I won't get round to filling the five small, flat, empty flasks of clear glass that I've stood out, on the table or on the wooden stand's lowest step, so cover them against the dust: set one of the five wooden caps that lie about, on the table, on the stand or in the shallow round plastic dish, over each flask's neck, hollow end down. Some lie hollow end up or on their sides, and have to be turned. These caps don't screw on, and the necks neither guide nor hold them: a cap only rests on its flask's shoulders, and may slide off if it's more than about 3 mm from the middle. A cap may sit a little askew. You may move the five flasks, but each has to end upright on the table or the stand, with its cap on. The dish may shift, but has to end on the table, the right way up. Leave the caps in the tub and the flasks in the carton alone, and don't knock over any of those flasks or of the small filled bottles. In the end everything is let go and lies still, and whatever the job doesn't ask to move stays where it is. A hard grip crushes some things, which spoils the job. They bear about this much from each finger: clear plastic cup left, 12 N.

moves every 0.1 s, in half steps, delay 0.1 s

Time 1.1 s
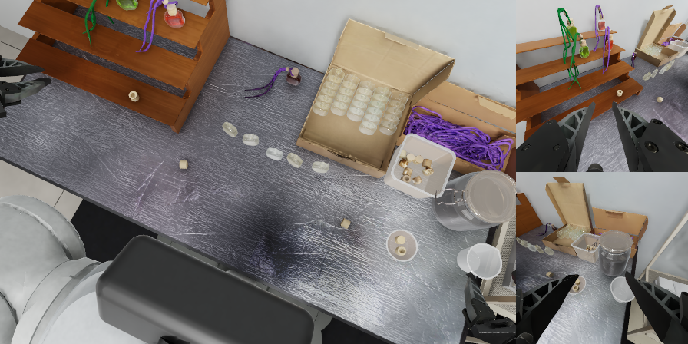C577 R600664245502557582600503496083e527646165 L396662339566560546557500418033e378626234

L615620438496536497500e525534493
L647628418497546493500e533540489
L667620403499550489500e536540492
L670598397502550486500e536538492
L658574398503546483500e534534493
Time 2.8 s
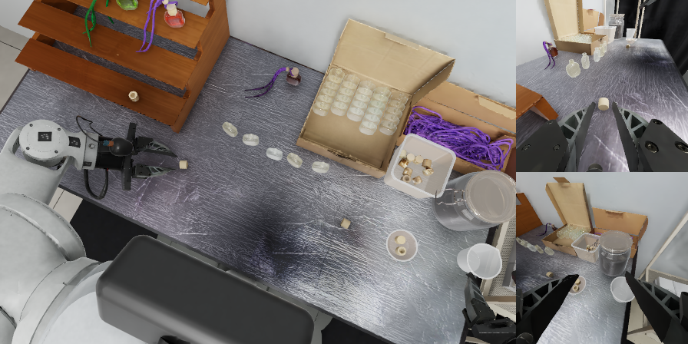C577 R600664245502557582600503496083e527646165 L452701306587550500500500400033e388638233

L503510496
L506508499
L507508501e488490512
L507508501502502499500e485490516
L500506496
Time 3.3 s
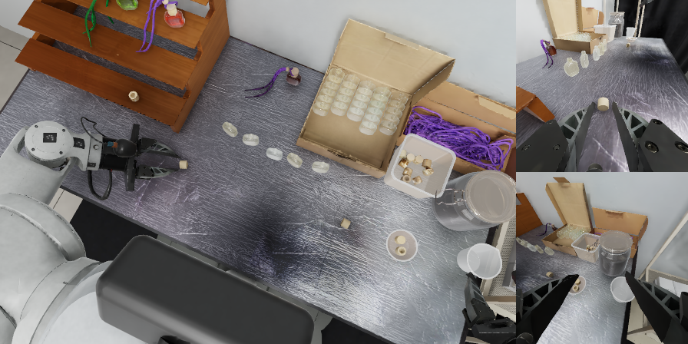C577 R600664245502557582600503496083e527646165 L453703305587550499499500400033e386636235

L504504500
L507504501
L507506501
L507508501
L510506502e496498511
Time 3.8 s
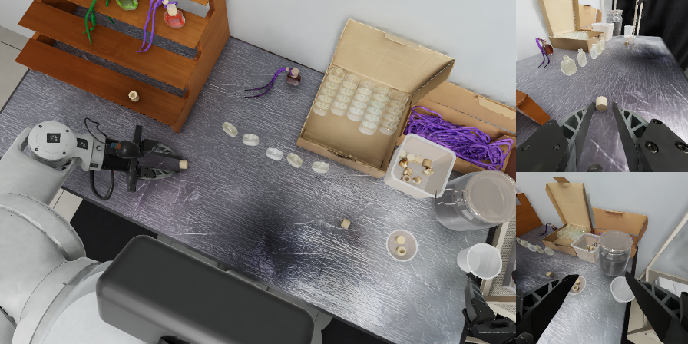C577 R600664245502557582600503496083e527646165 L454704305587550499498500400033e385636236

L511506499500502500500e496498511
L505504497
L503502501
hold
hold
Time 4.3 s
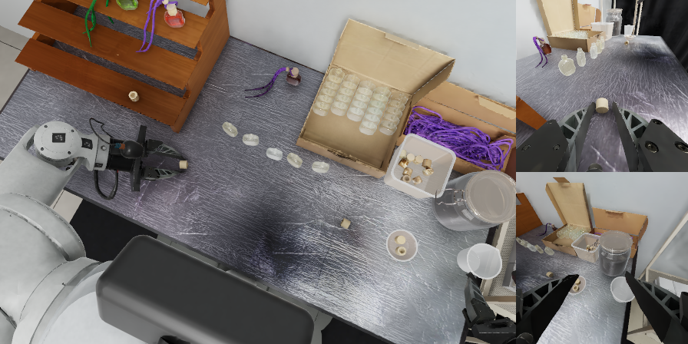C577 R600664245502557582600503496083e527646165 L456705305587550498498500400033e385636238

hold
hold
L500500500500500500478
L500500500500500500478
L500500500500500500488
L500500500500500500494
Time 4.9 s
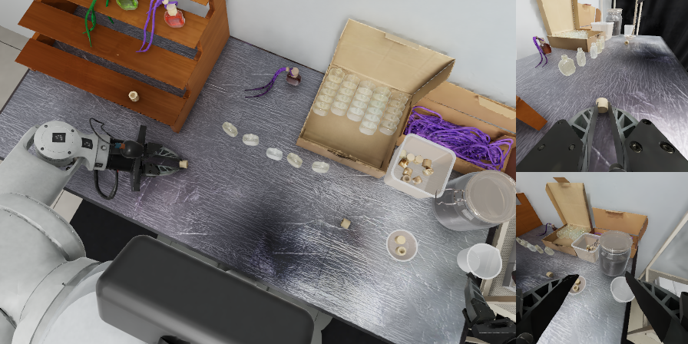C577 R600664245502557582600503496083e527646165 L456705305587550498498500400018e385636238

L500500500500500500494
L500500500500500500494
L500488500500500500504
L500476500
L500470500
L499478498
L497490499
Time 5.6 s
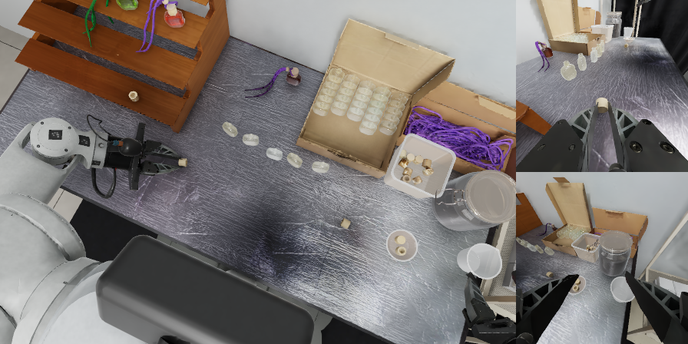C577 R600664245502557582600503496083e527646165 L456701305587550498497501400018e384635237

hold
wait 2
L506498499502504499500e500502504
L529496495508516503500e502506519
L558492493519534507500e503512540
L579484490529550511500e505514562
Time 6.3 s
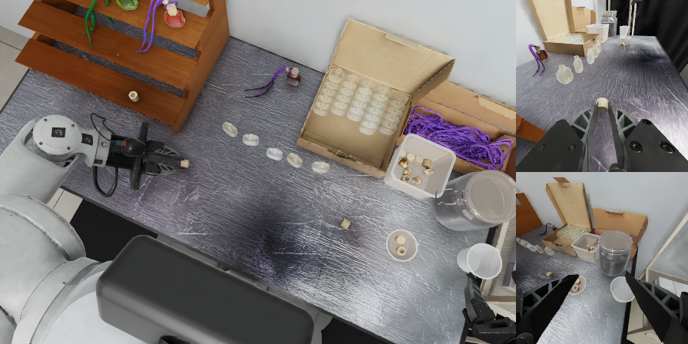C577 R600664245502557582600503496083e527646165 L459701304585552493489504401018e384635240

L584480492540562515500e506512579
L580478496549570519500e509508591
L566478505557574524500e511500599
L550478517565574525500e510490601
L530476532568572528500e509478600
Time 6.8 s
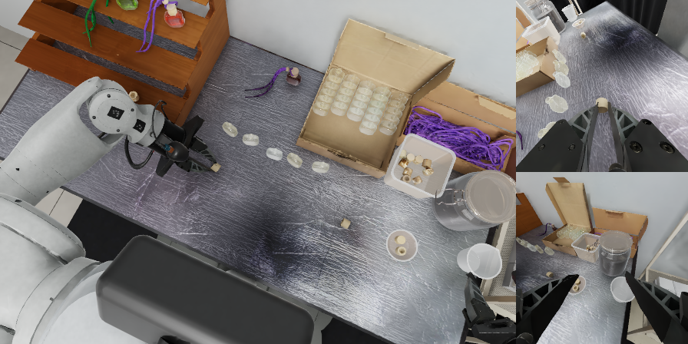C577 R600664245502557582600503496083e527646165 L476698302562574474434531431018e385636259

L515472546569566530500e508470593
L505464559568560528500e507462585
L496460563564552528500e505458573
L493456565557542524500e504460560
L495456555549534519500e501464546
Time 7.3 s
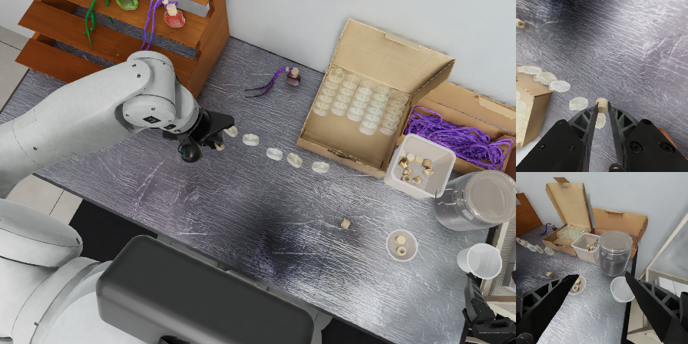C577 R600664245502557582600503496083e527646165 L477690316528596504404528501018e386628280

L495464542535524514500e500470533
L498476525521514508500e500482520
L500488513508506503500e500492509
L501498502
hold
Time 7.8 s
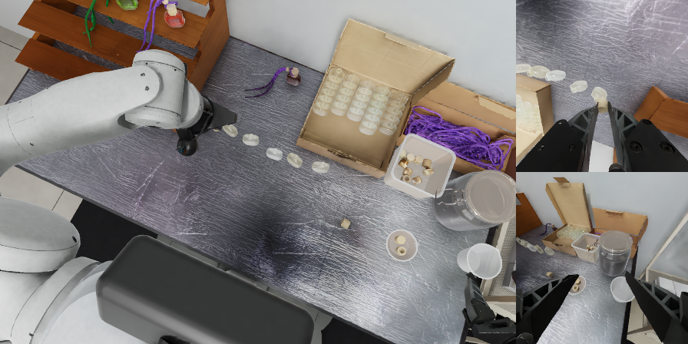C577 R600664245502557582600503496083e527646165 L476685322523596517403520516018e386623285

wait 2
L501502502503502501500e501500502
L503510507511506504500e505500506
L508516512521510508500e508498512
L514518511527516510500e510498517
L518516511528522509500e513496518
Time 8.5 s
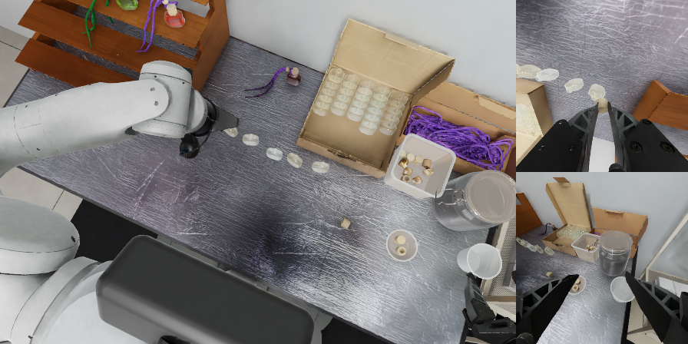C577 R600664245502557582600503496083e527646165 L476688324520595526404514523018e387623287

L523512511530522508500e513496518
L524508509529522506500e513496518
L525504502523520502500e509496515
L517500499513512500500e506496508
L508498498504504500500e503498505
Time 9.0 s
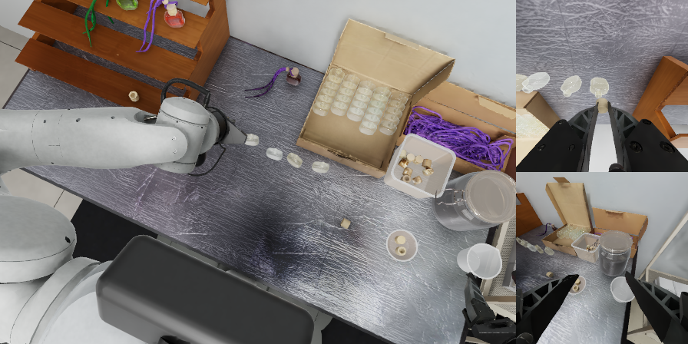C577 R600664245502557582600503496083e527646165 L481691326521587545409500541018e390621290

L503498501
hold
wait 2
L503504501
L504508500
L504510500
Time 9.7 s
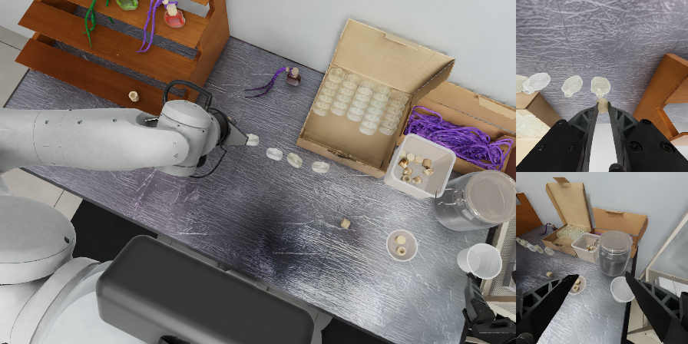C577 R600664245502557582600503496083e527646165 L481691327521587545409500541018e390621291

L505510497
L503508496
L503510496
L503512496
L503512496
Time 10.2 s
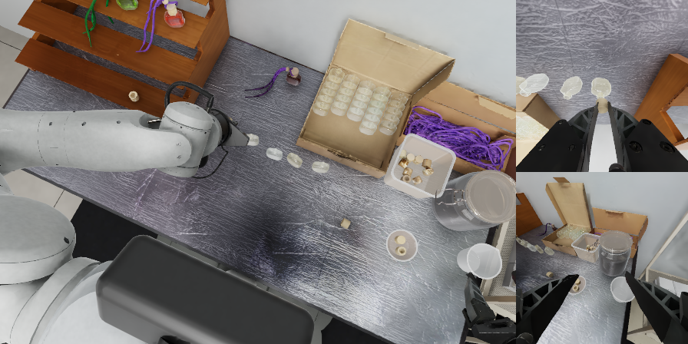C577 R600664245502557582600503496083e527646165 L482693327521587546409500541018e391622291

L503512496
L501510497
L501510497
L501510497
L501512497
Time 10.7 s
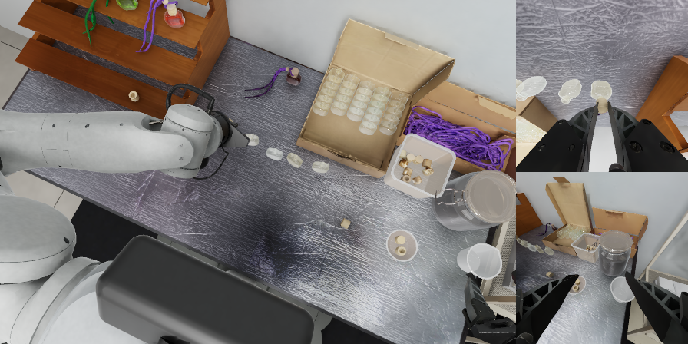C577 R600664245502557582600503496083e527646165 L482695327521587546409500541018e391623291

L503508496
L503504496
L501502497
hold
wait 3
L502500499500500500516
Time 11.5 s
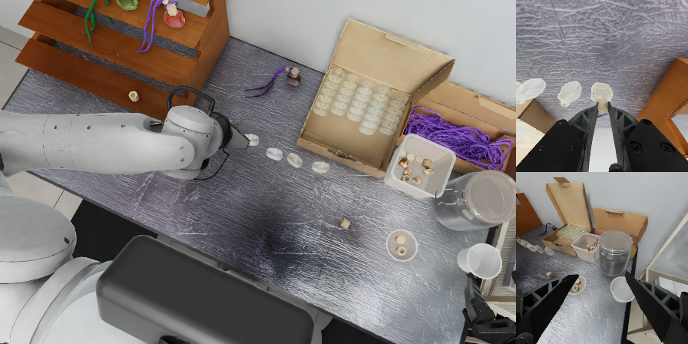C577 R600664245502557582600503496083e527646165 L482696327521587545409500542018e391623290

L502500499500500500515
L500500500500500500510
hold
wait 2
L498490496
L497478493
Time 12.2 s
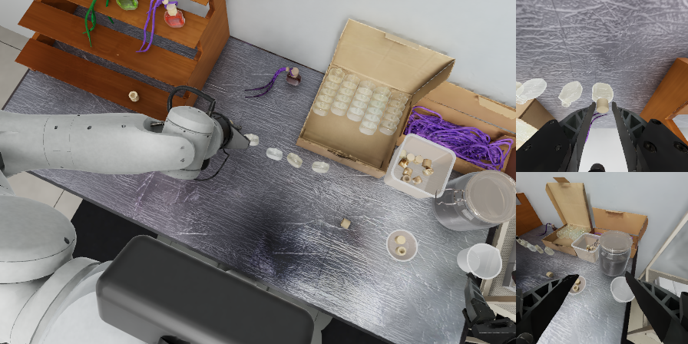C577 R600664245502557582600503496083e527646165 L482696326521587545409500542031e391623290

L497478495
L497476499
L496472497
L497468495
L498474496
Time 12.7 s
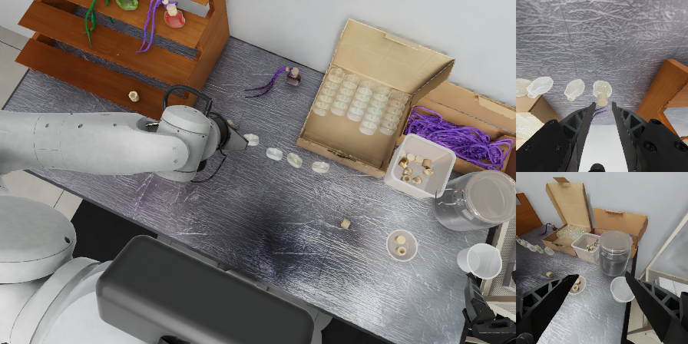C577 R600664245502557582600503496083e527646165 L481691324521587545409500541031e390622290

L500486500
L499494503
L499496503
L501496502
hold
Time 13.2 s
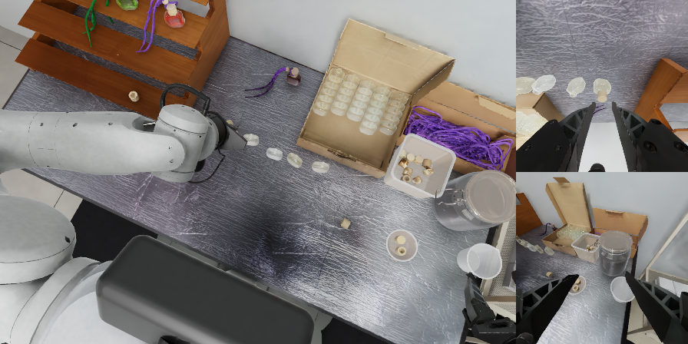C577 R600664245502557582600503496083e527646165 L481689324521587545409500541031e389621291

hold
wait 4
R491504509499492498500e505498497
R464516532497474495500e522492490
R428536553496450491500e539482480
R391554560495430489500e554474473
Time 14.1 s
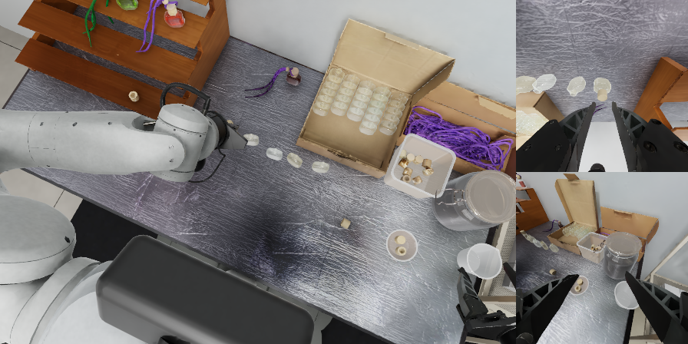C577 R593667252489559580599498514083e531644164 L481688324521587545409500542031e389621291

R365568547496420491500e563468473
R352574523496420497500e562466476
R357572496495428503500e557466480
R382560480495442504500e546472485
R425538480497464504500e529482491
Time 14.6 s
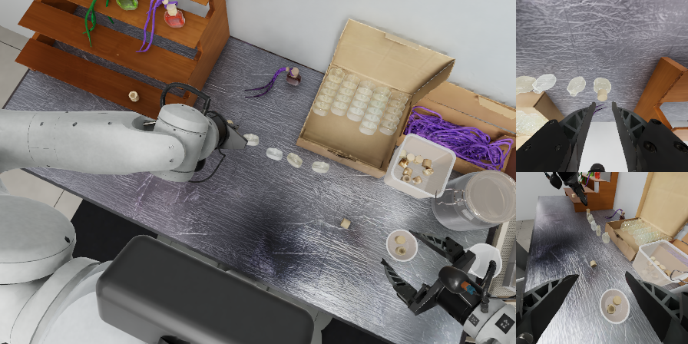C577 R562682257448561560573495568083e543638159 L481688324521587545409500542031e389621291

R468516488496486502500e512492497
R494504496
hold
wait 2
R496504506501498502500e506502504
R489512523501494502500e520506515
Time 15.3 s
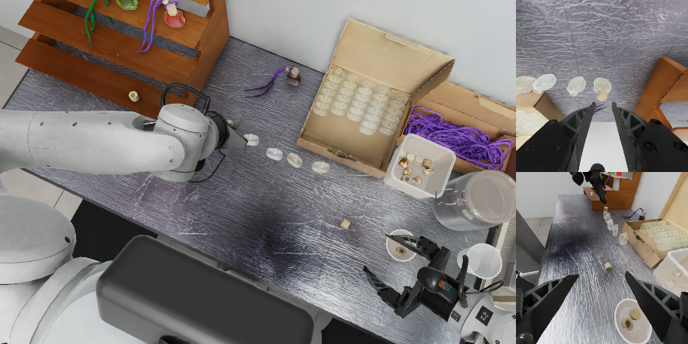C577 R555685255441561553565497576083e548636158 L481688324521587545409500542031e389621291

R482524542502488504500e539508528
R475534551501484502500e556508540
R476542549498482501500e563504546
R481546540495482498500e564500547
R492546530494486496500e558494544
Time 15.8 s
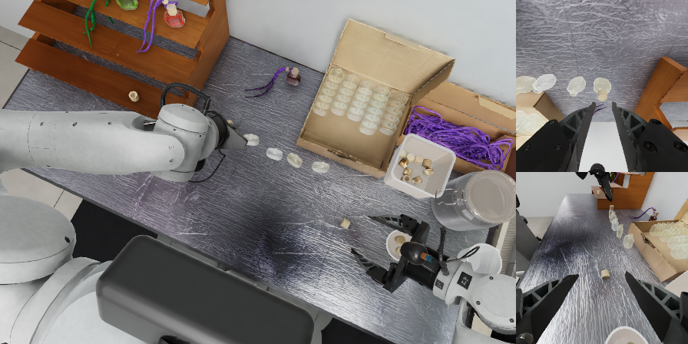C577 R550694266434561544554498584083e559637166 L481688324521587545409500542031e389621291

R498540519493488494500e546492536
R500526509494492496500e528494522
R502510504e511498510
hold
hold
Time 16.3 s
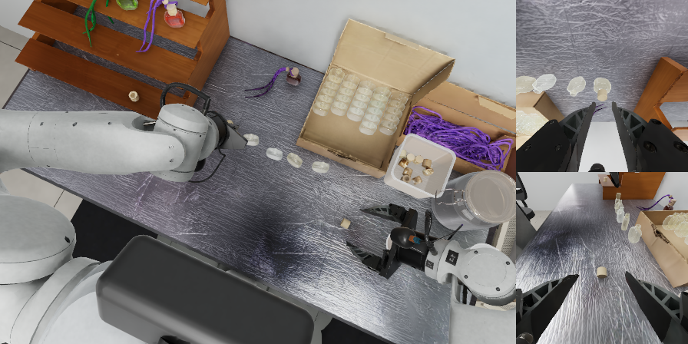C577 R550700269433564538549500587083e567636172 L481688324521587545409500542031e389621291

hold
hold
R499506503500500500460
R495510504500500500460
R492510506500500500464
R492510506501498502483e518488505
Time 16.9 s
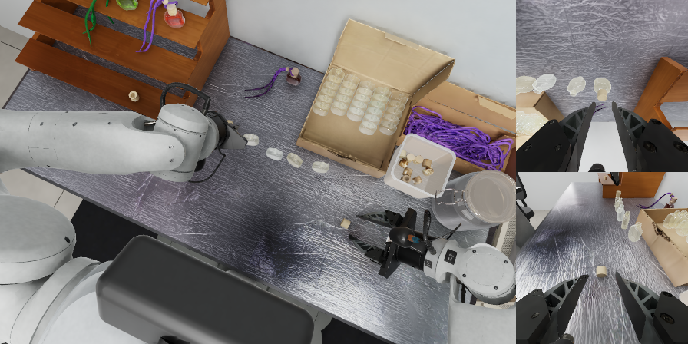C577 R549701269434565537549500587045e567636173 L481688324521587545409500542031e389621291

R494508505501498502493e522486505
R497510499
R494506501
R495506503500498500500
R495506504
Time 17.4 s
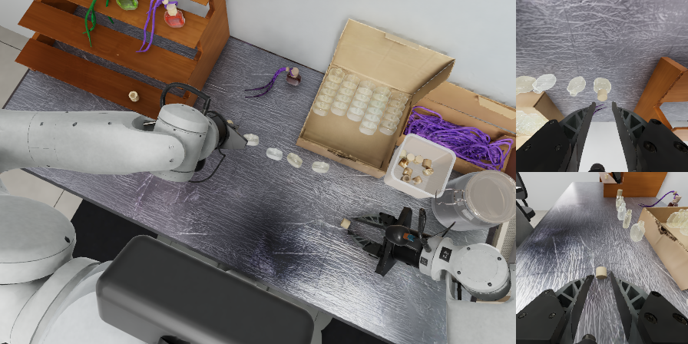C577 R548703270433564537548500588033e569635174 L481688324521587545409500542031e389621291

R495506503e511494504
R493506503e512492503
R494506501500496500500
R495504503
R496504502
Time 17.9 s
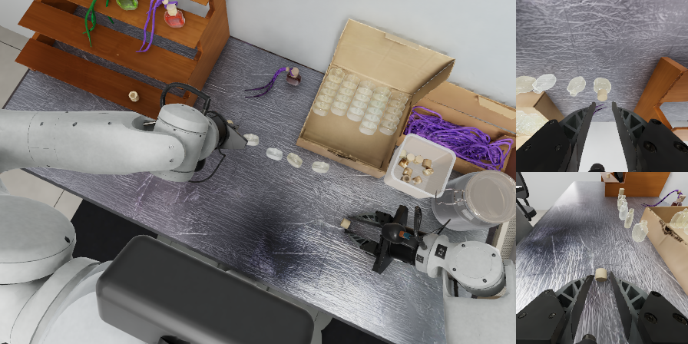C577 R547704271432564536546500589033e571635176 L481688324521587545409500542031e389621291

R495506503
R493506503
R493506503
R495504503
Re508494503
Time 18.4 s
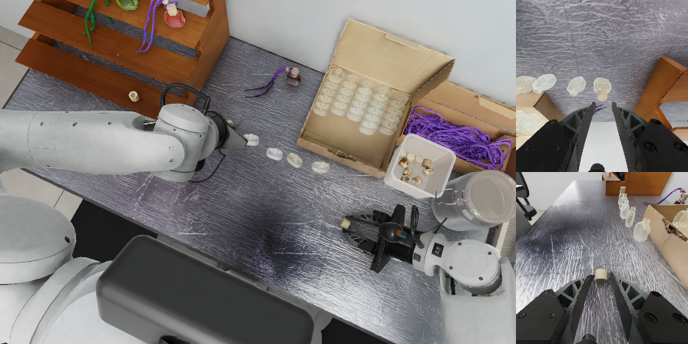C577 R546705271432564535546500589033e571635176 L481688324521587545409500542031e389621291

Re508494503
hold
hold
hold
R500500500500498500478
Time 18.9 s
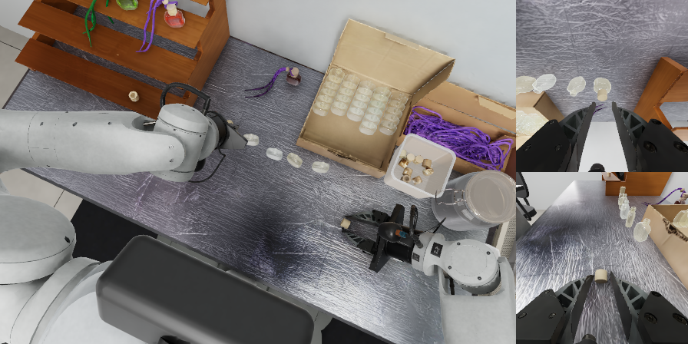C577 R546706271432564536546500589033e571635176 L481688324521587545409500542031e389621291

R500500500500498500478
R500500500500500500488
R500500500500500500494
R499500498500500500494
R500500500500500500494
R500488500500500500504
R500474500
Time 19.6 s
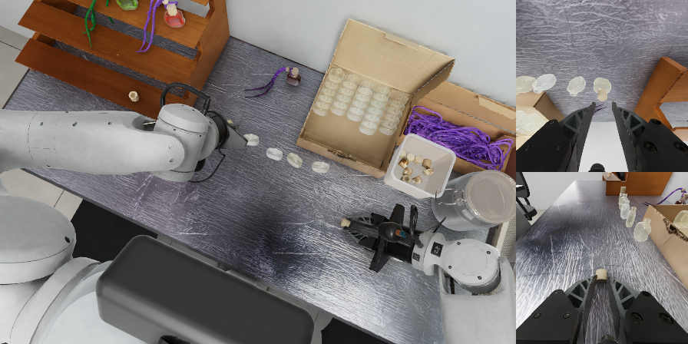C577 R546705271432564535546500589018e572634176 L481688324521587545409500542031e389621291

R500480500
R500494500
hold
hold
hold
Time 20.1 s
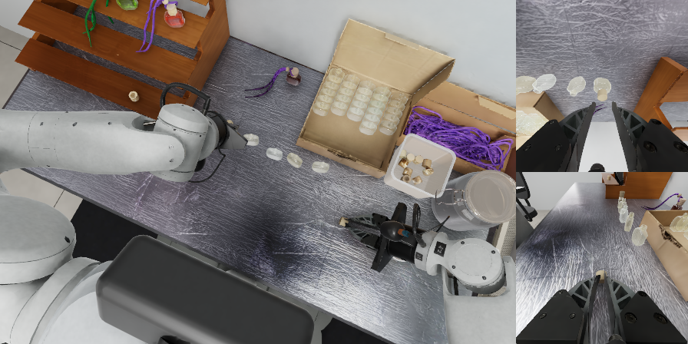C577 R546702271432564535546500589012e572633176 L481688324521587545409500542031e389621291

hold
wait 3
R499500498500500500521
R499500498500500500521
R500500500500500500512
hold
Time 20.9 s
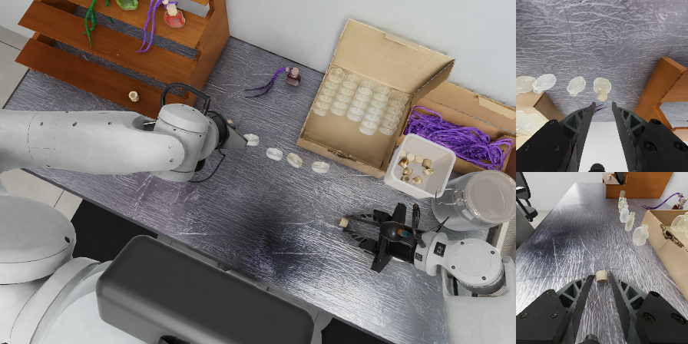C577 R545703271432564535546500589032e572633176 L481688324521587545409500542031e389621291

hold
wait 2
R501502502
R499506503
R498508501
R496508502
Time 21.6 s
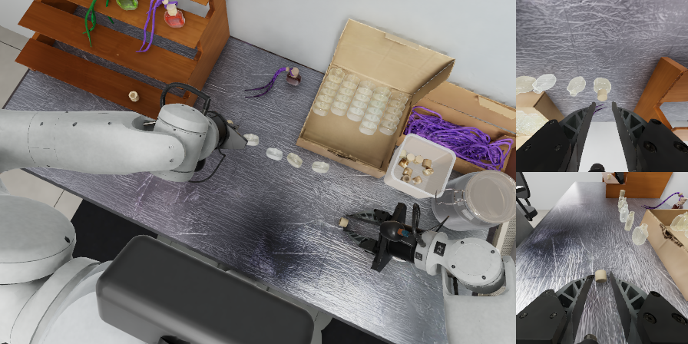C577 R546703271432564535546500589032e572634176 L481688324521587545409500542031e389621291

R496508502
R496508502
R496508502
R496508502
R496508502
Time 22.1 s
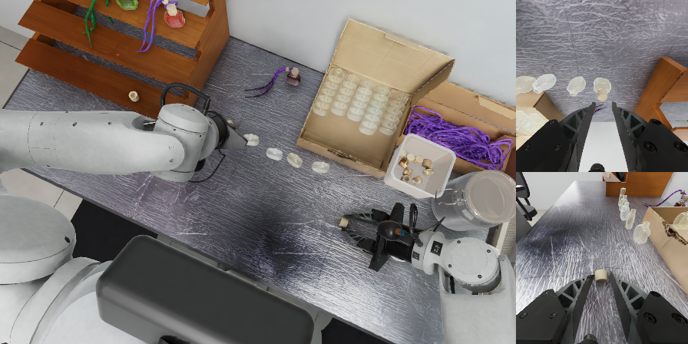C577 R545705272432564535546500589032e572635177 L481688324521587545409500542031e389621291

R497508504
R497508504
R496504502
hold
hold
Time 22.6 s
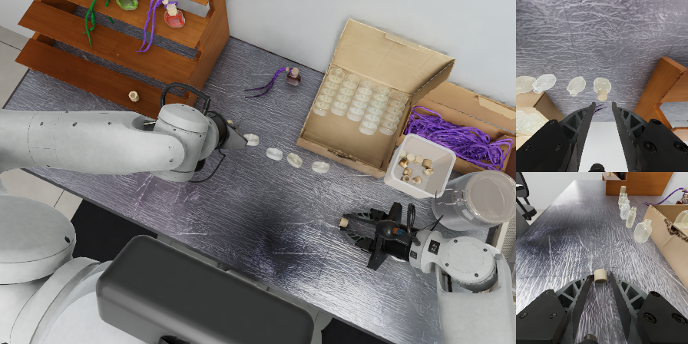C577 R545706272432564535546500589032e571635177 L481688324521587545409500542031e389621291

hold
R498502501500500500479
R498502501500500500479
R500500500500500500488
R500500500500500500494
R500500500500500500494
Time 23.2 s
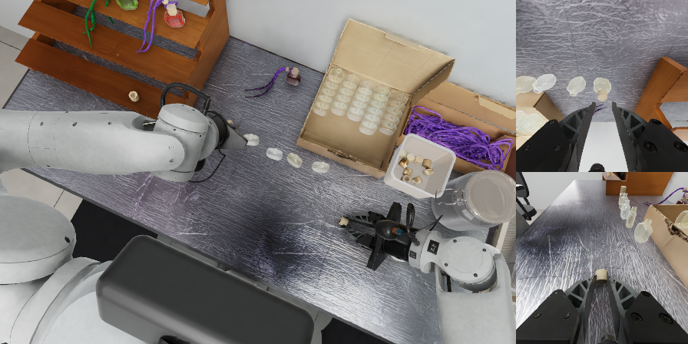C577 R544706272432564535546500589018e571635177 L481688324521587545409500542031e389621291

R500500500500500500494
R500500500500500500504
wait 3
R500488500
R500476500
R502482499
R501494497
hold
hold
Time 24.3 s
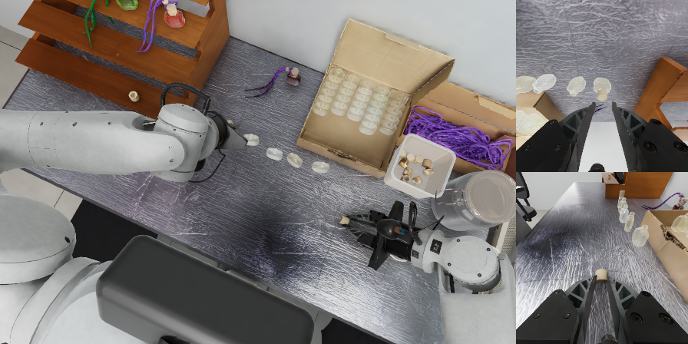C577 R544703272432564535546500589018e572634177 L481688324521587545409500542031e389621291

hold
R493498499501494497500e501500502
R475494503505482491500e505502511
R452488511511466482500e509506524
R435480517517452475500e512510536
R429474522522444468500e514510544
R432468525527440463500e515510551
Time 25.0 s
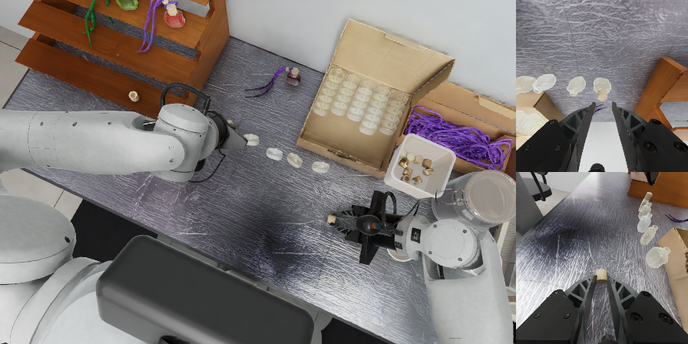C577 R535702273435573522519487597018e574635182 L481688324521587545409500542031e389621291

R439464526530438460500e516506554
R449460528532442459500e516502554
R460458527532448461500e516500550
R471460527530458464500e513498542
R479466521523470474500e512498534
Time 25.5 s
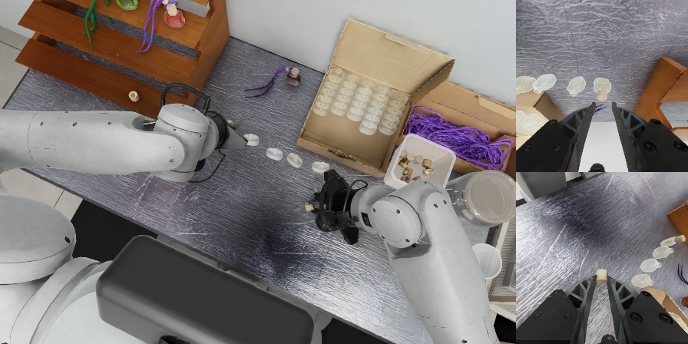C577 R524693280460590517459466585018e578636194 L481688324521587545409500542031e389621291

R484476514513482485500e506498522
R494490505506492495500e503500512
R497496504
hold
hold
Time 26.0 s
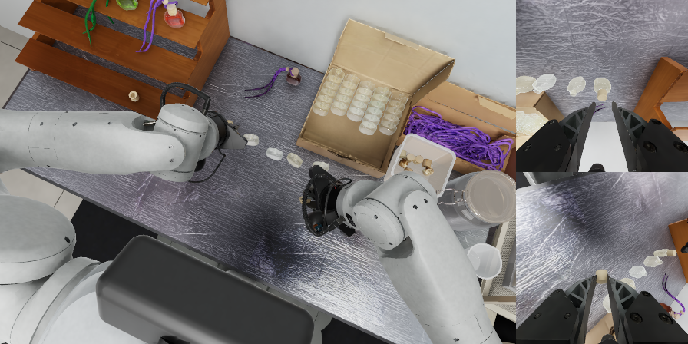C577 R522690282464591520451463579018e579636198 L481688324521587545409500542031e389621291

hold
R497502504501498497500e499502507
R495504513506492493500e501502517
R486508526512486488500e501504530
R480510538517480483500e502502543
R473510546520474477500e504500556
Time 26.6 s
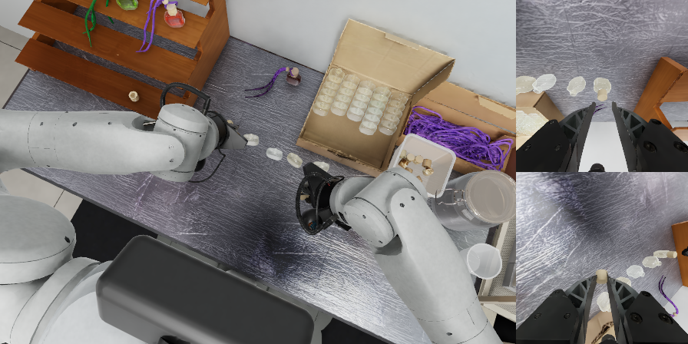C577 R520691286469592523443462573018e579636202 L481688324521587545409500542031e389621291

R472508553527468472500e504496565
R466506555530462469500e506490570
R466504555532460465500e506484574
R466498555533456462500e507478576
R470496549533454462500e506472574
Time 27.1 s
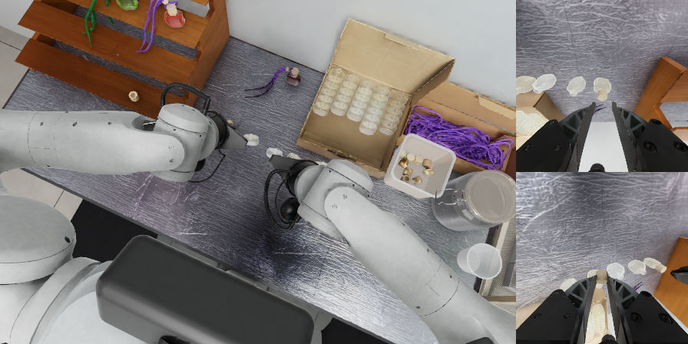C577 R513692301486589543412469536018e580633219 L481688324521587545409500542031e389621291

R473494546533456462500e506466570
R479496536529458462500e504464565
R483496530524462467500e502464556
R489498525522468472500e502468543
R494498516516474477500e502474532
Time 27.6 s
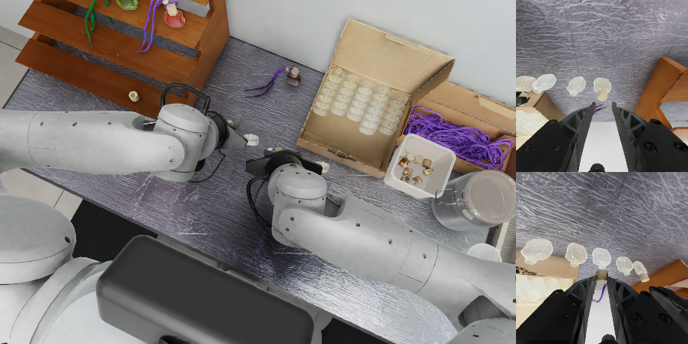C577 R507691311494578562400494497018e581626233 L481688324521587545409500542031e389621291

R497502508507484486500e500484520
R500500504504494494500e500492509
hold
hold
hold
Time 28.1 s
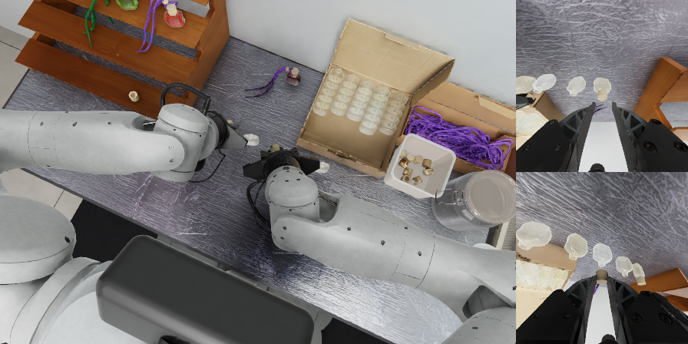C577 R507691311494577564400500491018e581623237 L481688324521587545409500542031e389621291

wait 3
R499504503
R499508503
R499512503
R498514501
R499512498
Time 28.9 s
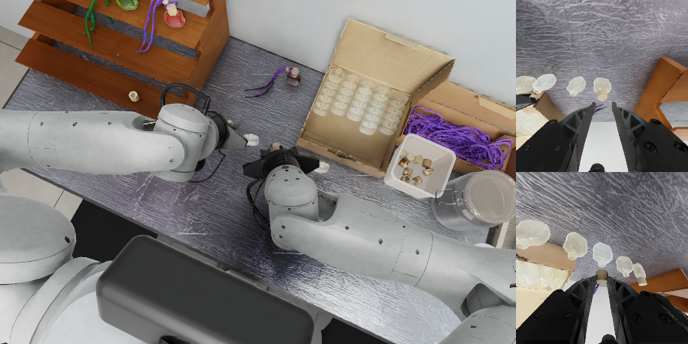C577 R507692312494576564400501490018e581624237 L481688324521587545409500542031e389621291

R499510498
R499510498
R499510498
R499512498
R499512498
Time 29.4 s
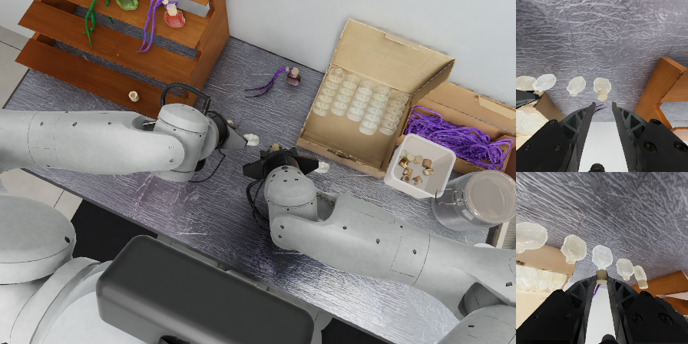C577 R507694312494576564400501491018e581624237 L481688324521587545409500542031e389621291

R498512496
R498508496
R499508498
R499510498
R501512497
